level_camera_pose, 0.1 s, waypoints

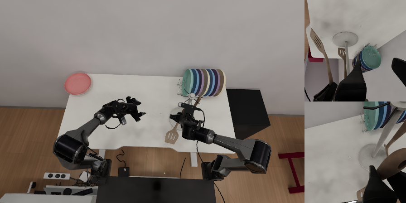R 179 861 361, 4 78 62, 97 11 -20, 23. L -45 881 405, 57 75 35, -41 -10 90, 59. Camera 1141, 2 89 46, 100 -2 0
R545715340504578562597511480023 L489720351557575535459490590059

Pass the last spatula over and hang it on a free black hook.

R552715340507575566599503485000 L489720351557575534459490591059
